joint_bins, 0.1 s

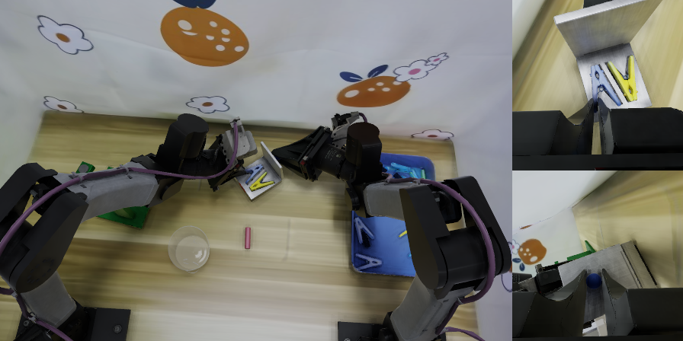R joints 15 110 42 41 -39 73, 368 -76 71, 51 78 -36, -20 -29 -93, 17. L joints -33 108 53 18 28 20, 338 4 39, 32 -78 -54, -92 -38 1, 5. Camera 8 -34 862, 37 1 -93, 5 -100 1

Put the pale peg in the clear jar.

128 128 128 128 128 128 0 128 124 128 127 128 128 2
